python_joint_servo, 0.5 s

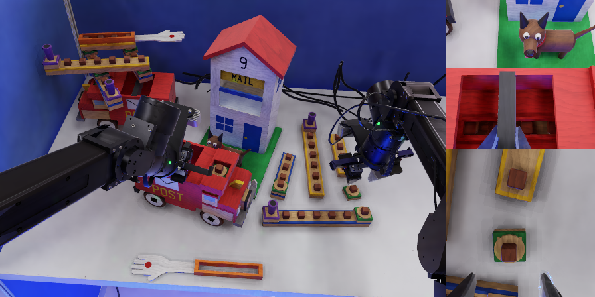R joints -3 140 134 -74 -2 -14, 511 -326 64, 13 2 -99, 18 -98 0, 45. L joints -29 117 95 -24 -6 -5, 497 52 135, 62 -24 -75, -36 -93 0, 12. Camera 8 -6 701, 68 -4 -73, -2 -100 3
right.servo_j([-0.044, 2.449, 2.334, -1.290, -0.037, -0.244])
right.gripper.move(0.045)
left.servo_j([-0.498, 2.045, 1.657, -0.422, -0.104, -0.088])
left.gripper.move(0.012)

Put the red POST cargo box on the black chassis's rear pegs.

left.servo_j([-0.484, 2.046, 1.637, -0.403, -0.092, -0.078])
left.gripper.move(0.000)
